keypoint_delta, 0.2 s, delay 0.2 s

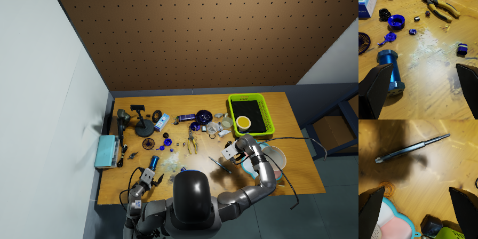R 278 909 278, -19 98 -9, -52 -2 85, 68. L -110 923 190, 47 51 72, 84 -1 -54, 66. Camera 1037, 0 88 47, 100 -1 0

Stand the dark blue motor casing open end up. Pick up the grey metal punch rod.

R480508498544502520507505476 L518514507505494496518495498
